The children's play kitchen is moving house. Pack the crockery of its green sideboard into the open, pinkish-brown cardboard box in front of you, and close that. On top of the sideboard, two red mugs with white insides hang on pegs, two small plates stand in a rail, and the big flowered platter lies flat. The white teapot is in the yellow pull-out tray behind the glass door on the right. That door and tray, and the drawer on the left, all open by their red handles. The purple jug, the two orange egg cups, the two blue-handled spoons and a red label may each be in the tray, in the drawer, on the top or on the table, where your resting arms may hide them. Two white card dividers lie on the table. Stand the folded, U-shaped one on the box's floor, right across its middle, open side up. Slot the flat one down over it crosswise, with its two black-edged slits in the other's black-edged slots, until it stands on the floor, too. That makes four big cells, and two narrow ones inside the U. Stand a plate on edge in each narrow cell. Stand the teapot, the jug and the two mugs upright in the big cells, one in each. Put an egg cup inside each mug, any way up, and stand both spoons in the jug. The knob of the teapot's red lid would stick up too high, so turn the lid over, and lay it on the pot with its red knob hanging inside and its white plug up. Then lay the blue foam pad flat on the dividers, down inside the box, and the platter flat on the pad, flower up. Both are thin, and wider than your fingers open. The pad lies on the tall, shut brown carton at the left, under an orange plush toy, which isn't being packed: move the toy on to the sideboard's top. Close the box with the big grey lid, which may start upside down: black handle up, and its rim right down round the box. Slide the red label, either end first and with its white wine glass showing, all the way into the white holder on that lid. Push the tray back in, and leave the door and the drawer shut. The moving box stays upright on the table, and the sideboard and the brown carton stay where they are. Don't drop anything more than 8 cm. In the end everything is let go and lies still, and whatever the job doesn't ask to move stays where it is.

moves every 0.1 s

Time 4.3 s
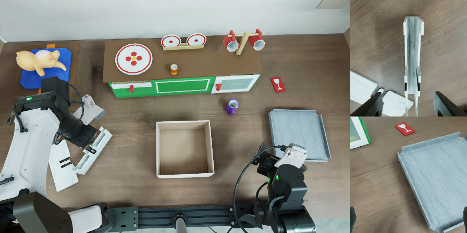C569 R587667286533550580592503460094 L432666294500600497586498449046

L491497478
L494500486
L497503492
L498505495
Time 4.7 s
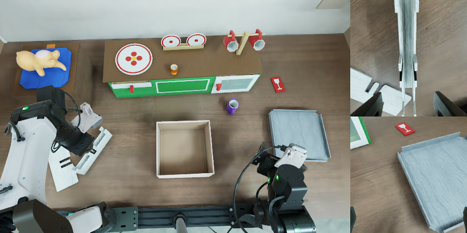C569 R587667286533550580592503460094 L430668290501600496585497448046

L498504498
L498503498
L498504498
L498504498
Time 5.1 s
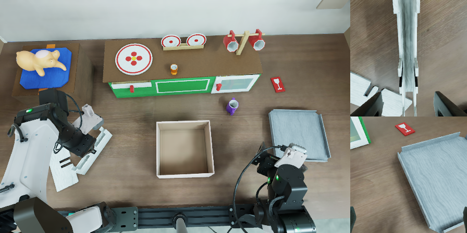C569 R587667286533550580592503460094 L430671290501600497585498448046

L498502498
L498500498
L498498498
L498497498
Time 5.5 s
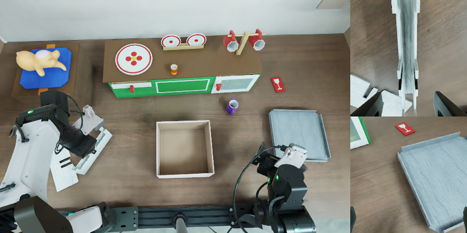C569 R587667286533550580592503460094 L430672290501600497585498447046

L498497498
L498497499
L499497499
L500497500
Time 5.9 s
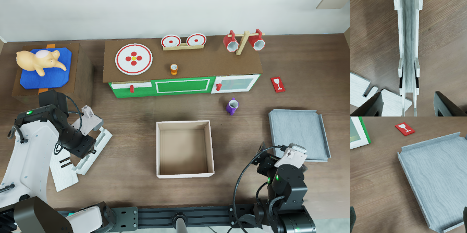C569 R587667286533550580592503460094 L430672289501600497586498448046

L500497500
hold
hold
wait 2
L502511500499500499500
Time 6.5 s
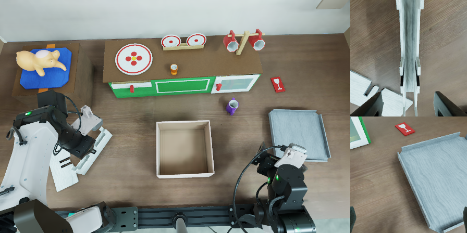C569 R587667286533550580592503460094 L430671289500600498586499449046

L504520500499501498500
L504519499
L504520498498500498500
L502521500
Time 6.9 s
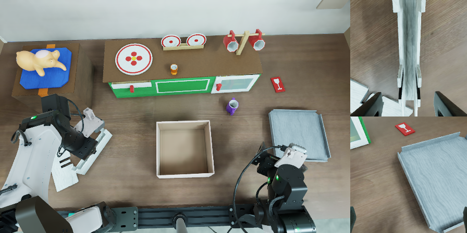C569 R587667286533550580592503460094 L430676290501600500586499449046

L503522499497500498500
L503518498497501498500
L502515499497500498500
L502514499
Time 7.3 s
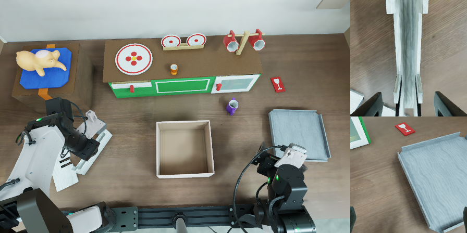C569 R587667286533550580592503460094 L430681290501600500586499449046

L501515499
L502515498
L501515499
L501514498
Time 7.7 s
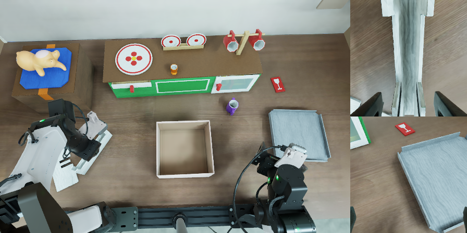C569 R587667286533550580592503460094 L430684290501600500586499449046

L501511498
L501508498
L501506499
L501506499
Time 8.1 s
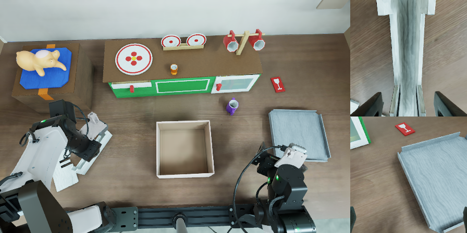C569 R587667286533550580592503460094 L430684289502600499586498449046

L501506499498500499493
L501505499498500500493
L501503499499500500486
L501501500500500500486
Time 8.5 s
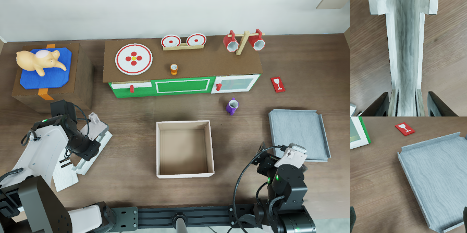C569 R587667286533550580592503460094 L430686289502600497586497449034

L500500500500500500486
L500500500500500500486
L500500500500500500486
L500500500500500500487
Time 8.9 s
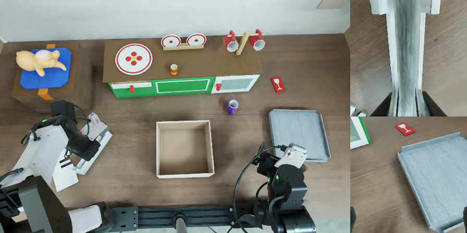C569 R587667286533550580592503460094 L431686289502600497586497449022

L500500500500500500493
L500500500500500500493
L500500500500500500493
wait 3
L500490502505500502490
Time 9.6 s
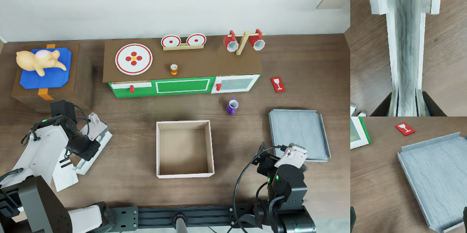C569 R587667286533550580592503460094 L431686289502600498586497449022

L500480503510500504490
L499468503510500504490
L498458505508500503490
L498454505505500502490
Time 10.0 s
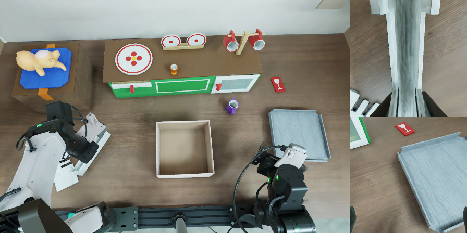C569 R587667286533550580592503460094 L431679287501600502586500449022

L496449512507500503490
L507445513507501503490
L518444511507501503490
L528452510506501503490
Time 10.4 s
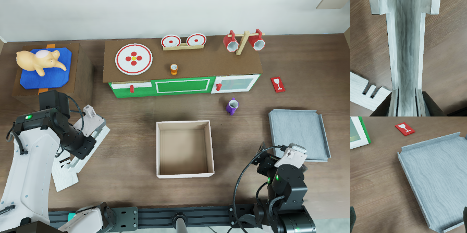C569 R587667286533550580592503460094 L434667288501600502585500447022

L533461509506500503490
L534468506505499503490
L521475505505497503490
L522476505505499502490
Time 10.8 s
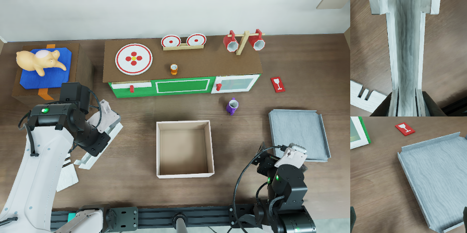C569 R587667286533550580592503460094 L446659290501600502582501442022

L527475504504503502490
L536474504504507501490
L524479505504504501490
L525482504503504501490
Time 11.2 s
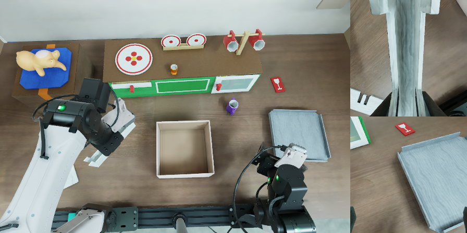C569 R587667286533550580592503460094 L457654290501600503576501435022

L530483503502505501490
L538481503502507501490
L525483504502503501490
L526484504502503500490
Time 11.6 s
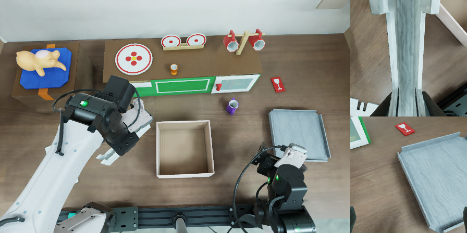C569 R587667286533550580592503460094 L468651289501600502570500428022

L531484503502505500490
L540483503502508500490
L528485503502504500490
L528486503502504499490
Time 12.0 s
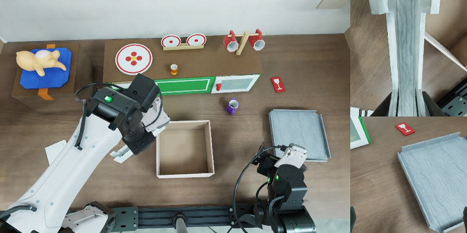C569 R587667286533550580592503460094 L478649290501600501563500422022

L533485501501506499490
L542485501501509499490
L530488501501505499490
L530489501501504498490
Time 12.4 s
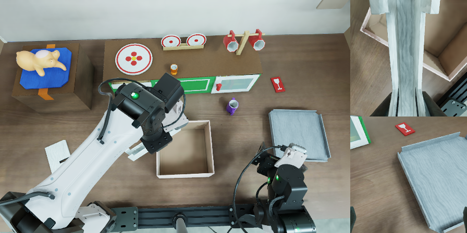C569 R587667286533550580592503460094 L490647289501600499555499416022

L534488501501505498490
L544488501501508498490
L531490500501505498490
L529496500
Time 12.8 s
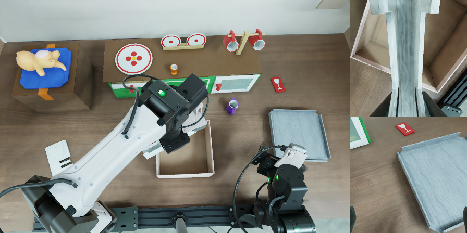C569 R587667286533550580592503460094 L500647289502600498547498412022

L530499500
L533501500
L528501502502498499490
L518502504502497499490
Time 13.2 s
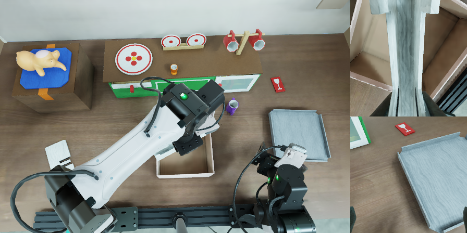C569 R587667286533550580592503460094 L509650288500600497546497411022

L511504504502497499490
L507505504502498499490
L504506502
L502509500
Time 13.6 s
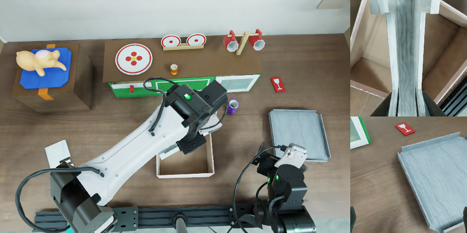C569 R587667286533550580592503460094 L511652290502600498548497412022

L501509499500499502490
L501508499
L501509499
L501507499
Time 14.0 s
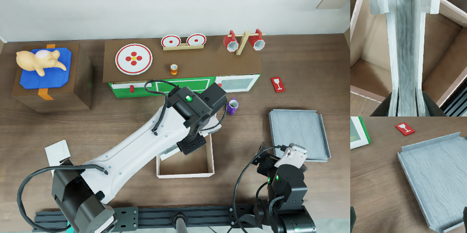C569 R587667286533550580592503460094 L511655290501600497548497412022

L501504499
hold
hold
hold
L503513499500499502490
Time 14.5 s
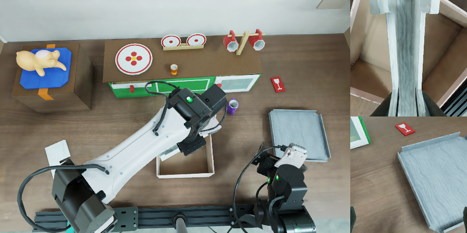C569 R587667286533550580592503460094 L511656289501600497548497412022

L504526498
L501535497498506503490
L498536497498513503490
L498533499500521502490
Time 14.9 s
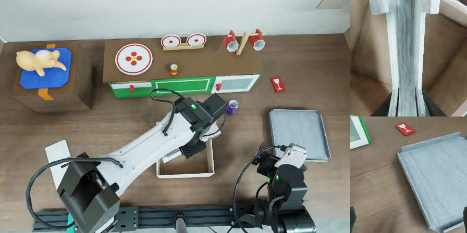C569 R587667286533550580592503460094 L513667289500600496543497410022

L498531499500527501490
L497529499500528501490
L497525499500526502490
L497521499500523502490
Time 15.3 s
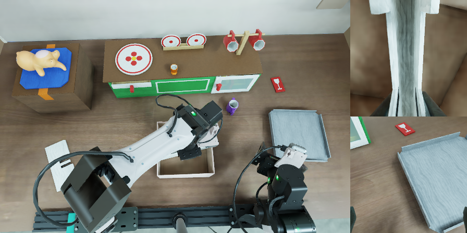C569 R587667286533550580592503460094 L512677289499600496521496402022

L498512500501517501490
L498510500501513501490
L499509501501509501490
L499509501501508501490
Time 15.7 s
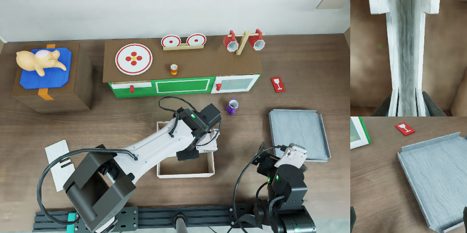C569 R587667286533550580592503460094 L512681289499600496510497401022

L498510500501507502490
L498509500501506501490
L498509500501506501490
L498508500500506501490
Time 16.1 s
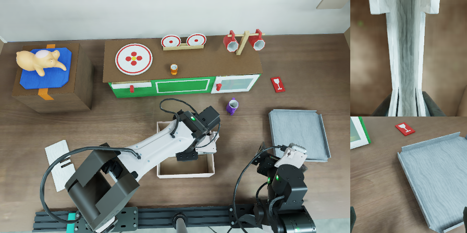C569 R587667286533550580592503460094 L512684289499600497506497400022

L499505501500505502490
L499503501500504501490
L499501501501503501490
hold
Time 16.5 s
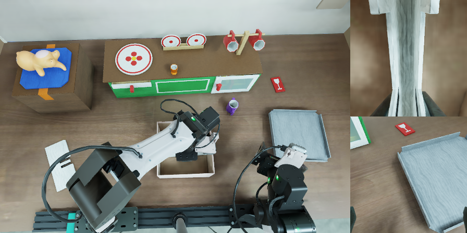C569 R587667286533550580592503460094 L512685289498600497504497400022

hold
hold
L499501501500502501523
L499501500500501501523
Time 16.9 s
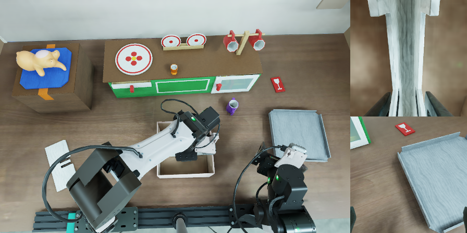C569 R587667286533550580592503460094 L512685289498600497503497400036

L500501500500501501514
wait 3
L501489500502500497500
L502478501505500494500
L502465501505500494500
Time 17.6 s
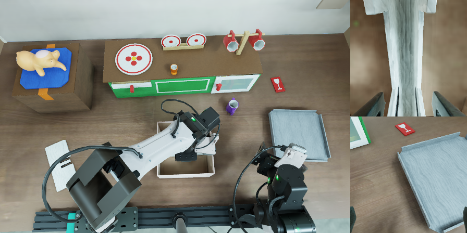C569 R587667286533550580592503460094 L512684289498600498502498400043

L503453502505500494500
L503446505505496494500
L505443510506492493500
L499448509505485494506
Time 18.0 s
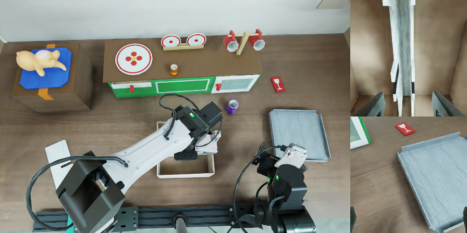C569 R587667286533550580592503460094 L511673288498600498503498400045

L494455507505478494506
L485463504505473495507
L477466503504470495505
L467469502504468495506
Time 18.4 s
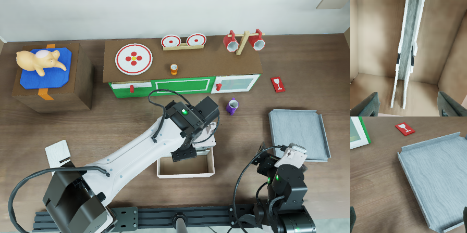C569 R587667286533550580592503460094 L507664288500600499524499403054

L460475499503468496500
L454483495502469497506
L453487493501471498505
L461489494501477498500
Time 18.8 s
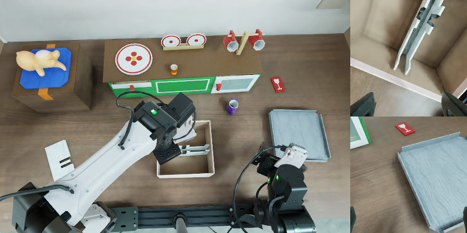C569 R587667286533550580592503460094 L493660286501600500549500413061

L462491494501479498505
L459494493501479498505
L458494492501479499500
L458494492502480498500
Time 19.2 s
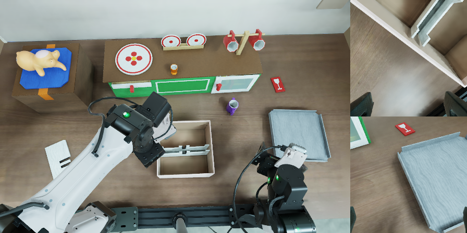C569 R587667286533550580592503460094 L480660285500600500565500424065

L457496491502480498500
L456498490501480498500
L456499490501481498508
L457500490501483498508
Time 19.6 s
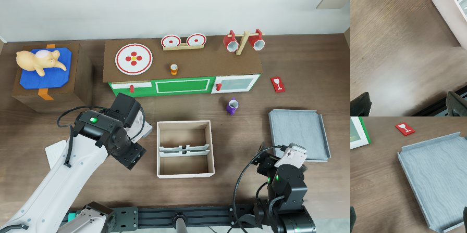C569 R587667286533550580592503460094 L466660283500600500580500440071

L457501489501484498500
L471499491501490498500
L472500490501490498505
L468502490501488498505
